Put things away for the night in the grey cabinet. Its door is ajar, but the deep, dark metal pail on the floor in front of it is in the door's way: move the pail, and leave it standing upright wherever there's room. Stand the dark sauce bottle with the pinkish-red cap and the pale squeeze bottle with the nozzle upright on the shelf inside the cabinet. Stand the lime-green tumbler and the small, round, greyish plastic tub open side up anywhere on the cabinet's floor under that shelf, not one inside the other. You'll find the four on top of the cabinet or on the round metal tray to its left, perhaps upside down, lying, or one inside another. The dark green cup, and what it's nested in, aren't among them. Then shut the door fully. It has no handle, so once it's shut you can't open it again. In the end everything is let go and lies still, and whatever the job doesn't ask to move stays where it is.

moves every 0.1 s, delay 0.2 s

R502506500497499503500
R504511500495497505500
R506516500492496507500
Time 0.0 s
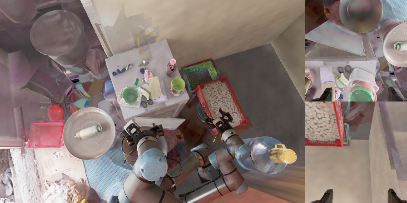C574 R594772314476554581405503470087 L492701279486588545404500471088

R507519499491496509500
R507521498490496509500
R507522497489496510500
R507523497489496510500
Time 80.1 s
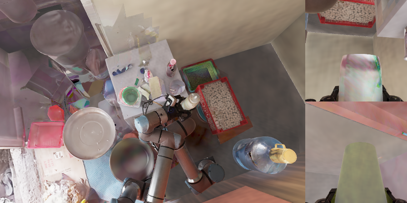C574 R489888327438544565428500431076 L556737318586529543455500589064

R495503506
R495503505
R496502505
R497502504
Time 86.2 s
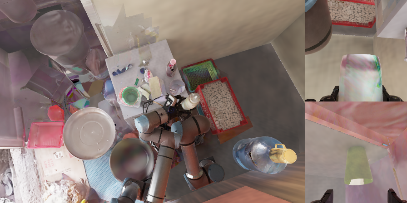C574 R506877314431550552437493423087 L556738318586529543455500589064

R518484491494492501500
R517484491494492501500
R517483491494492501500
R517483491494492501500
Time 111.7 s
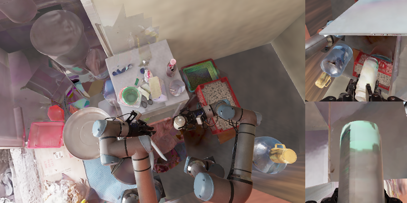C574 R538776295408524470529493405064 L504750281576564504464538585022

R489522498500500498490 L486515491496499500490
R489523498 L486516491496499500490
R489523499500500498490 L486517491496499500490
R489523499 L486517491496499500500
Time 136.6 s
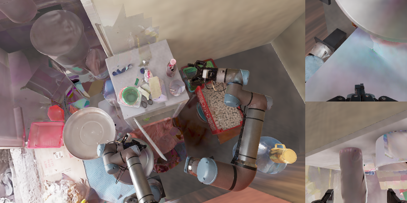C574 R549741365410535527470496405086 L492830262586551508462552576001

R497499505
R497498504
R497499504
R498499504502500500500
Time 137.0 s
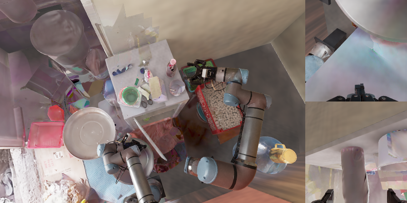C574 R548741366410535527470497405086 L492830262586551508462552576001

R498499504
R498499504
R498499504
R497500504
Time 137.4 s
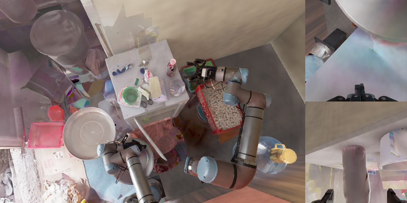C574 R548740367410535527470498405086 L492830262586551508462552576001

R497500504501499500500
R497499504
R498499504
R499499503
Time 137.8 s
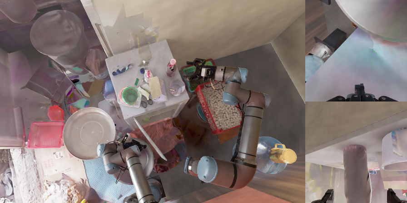C574 R547740368410534527470499404086 L492830262586551508462552576001

R499499502
hold
hold
hold
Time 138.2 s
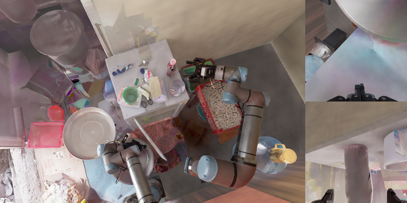C574 R547740369410534527471499404086 L492830262586551508462552576001

R494502502
R489504503501500500500
R484506505
R481508506502500499500
R479509506
R478510506502500499500
R478510506
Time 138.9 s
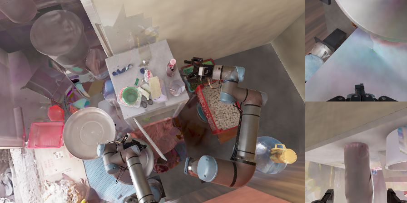C574 R544741370410534527471500404086 L492830262586551508462552576001

R478510507502501500500
R478510507
R478510507502501499500
R479509506
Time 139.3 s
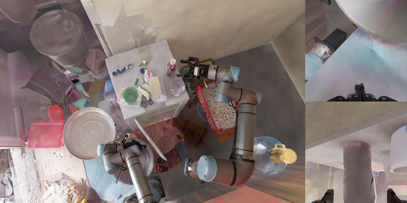C574 R538743371410534528471502404086 L492830262586551508462552576001

R485507505
R486506504
R487506504501500500500
R487506504
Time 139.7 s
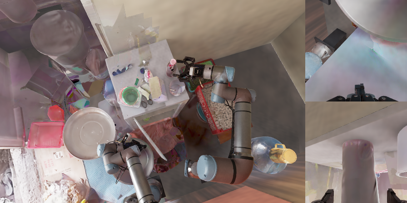C574 R533745373411534529471504404086 L492830262586551508462552576001

R488506504
R489506504501500500500
R490505503
R493504502
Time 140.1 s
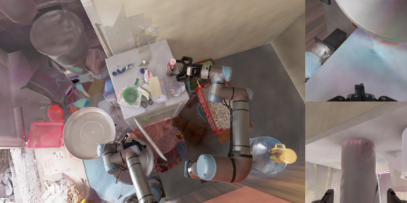C574 R530746374411534529471504404086 L492830262586551508462552576001

R495503501
R498502501501500499460
R499502501501500499460
R500502501501500499460
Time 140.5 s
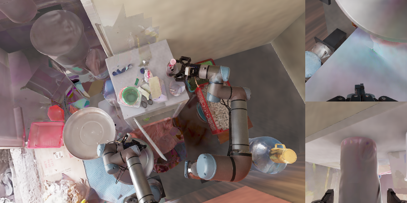C574 R528747374410534529471505404086 L492830262586551508462552576001

hold
R500501500500500500460
R500500500500500500460
R500500500500500500460
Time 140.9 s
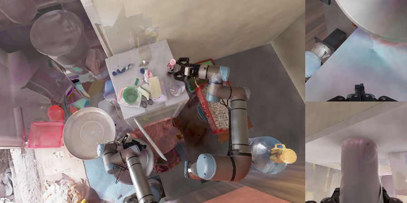C574 R528747374411534529471505404064 L492830262586551508462552576001

R500500500500500500460
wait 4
R500494500
R500488500
R500488500
R500483499
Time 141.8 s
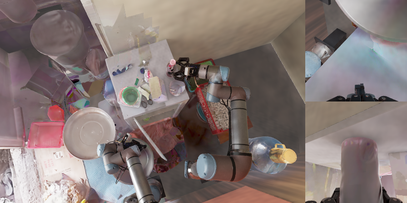C574 R528747374411534529471506404064 L492830262586551508462552576001

R500480499
R500483499
R500486499
R500490499
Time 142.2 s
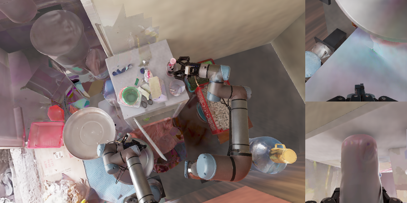C574 R528744375411535529471506404064 L492830262586551508462552576001

R500493499
R500495499
R500497499
hold
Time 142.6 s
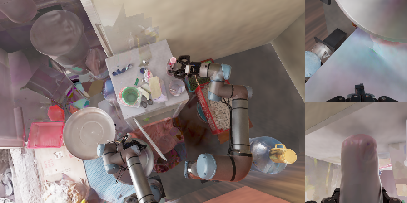C574 R528741375411535529471505404064 L492830262586551508462552576001

hold
hold
hold
R500502501
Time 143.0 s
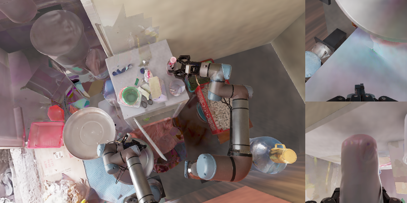C574 R528740374411534529471506404064 L492830262586551508462552576001

R500502501
R500502501
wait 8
R506498500501502500490
R511496501501504500490
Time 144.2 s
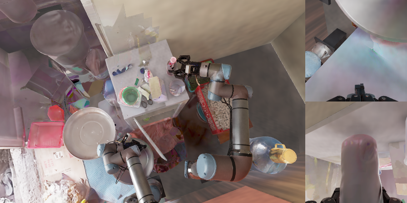C574 R528741375411534529471506404064 L492830262586551508462552576001

R517494502502506500490
R521492502503507500490
R523491503503508500490
R519493502503506500490
R519494502503507500490
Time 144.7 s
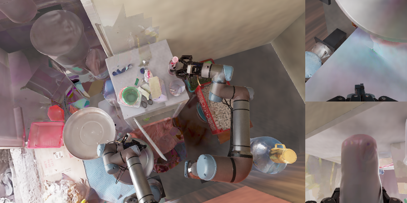C574 R531740375412534532468506406064 L492830262586551508462552576001

R520495501503507500490
R522496500503508500490
R524496499503509500490
R525496499503509500490
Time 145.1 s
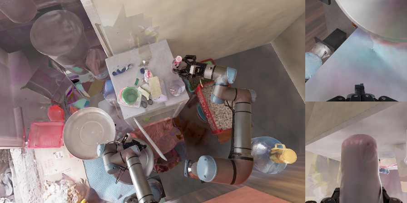C574 R536739376414533539462509408064 L492830262586551508462552576001

R525496499503509500490
R525497499503509500490
R521497499503507500490
R520500498503507500490
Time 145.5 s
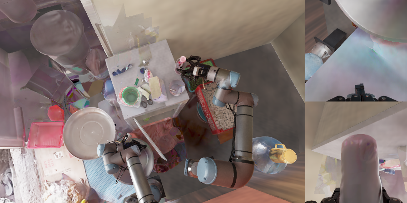C574 R542738376417532546455511411064 L492830262586551508462552576001

R520502496503508500490
R521504495503509500490
R523506494503509500490
R523506494503509500490
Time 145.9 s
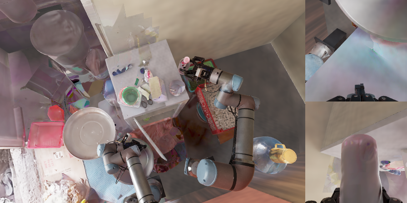C574 R546738376420531551450512414064 L492830262586551508462552576001

R524507494503509500490
R524507494503510501490
R518505495502508501490
R517507495502508501490
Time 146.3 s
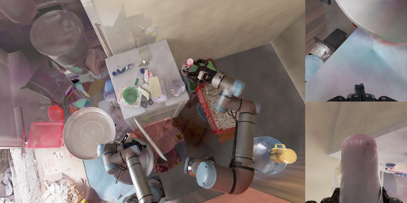C574 R552740374424530558443514419064 L492830262586551508462552576001

R516509494502507500490
R516512493502508500490
R517513492502508500490
R518514492502509500490
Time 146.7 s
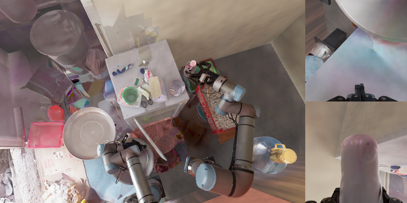C574 R557742373428528564438515423064 L492830262586551508462552576001

R518515492502509501490
R518515491502509501490
R516514492502508501490
R515514492502508501490
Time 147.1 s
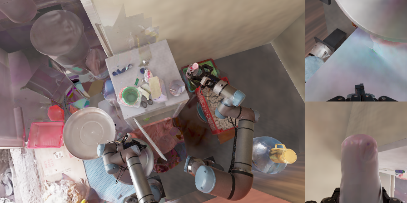C574 R560745372432528568433516427064 L492830262586551508462552576001

R514515492502508500490
R514516491502508500490
R514517491502508500490
R514518491502508501490
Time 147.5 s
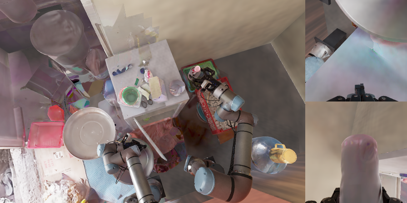C574 R564749370437526574428517433064 L492830262586551508462552576001

R514518491502508501490
R514518491502508501490
R514518490502508501490
R511514492501506500490
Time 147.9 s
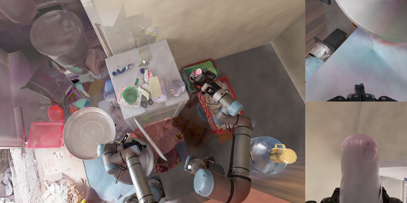C574 R567753368442525577424517437064 L492830262586551508462552576001

R511514492501506501490
R510515492501507501490
R511516492502507501490
R511518491502508501490
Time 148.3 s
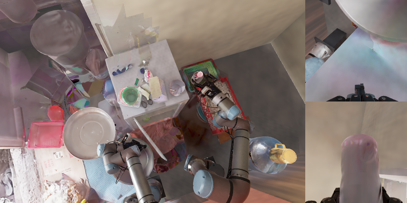C574 R570757366447523581420517443064 L492830262586551508462552576001

R512518490502508501490
R512519490502508501490
R512519490502508501490
R512519490502508501490
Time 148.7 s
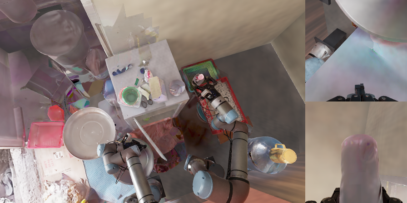C574 R573762364452522585416517448064 L492830262586551508462552576001

R510515492501506500490
R509515492501506500490
R509515491501507500490
R509516490502507501490
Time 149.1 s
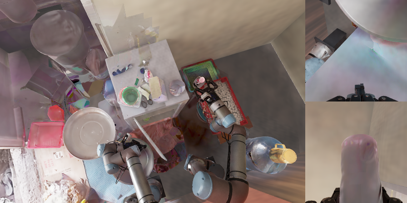C574 R576766362457521588413517453064 L492830262586551508462552576001

R509518489502508501490
R509518488502508501490
R510519488502509501490
R509519488502509501490
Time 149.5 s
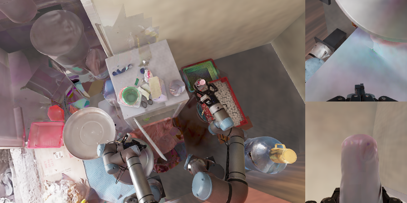C574 R577770360461520590411517458064 L492830262586551508462552576001

R509519488502508501490
R508519487502508500490
R507519486501508500490
R506519485501509500490
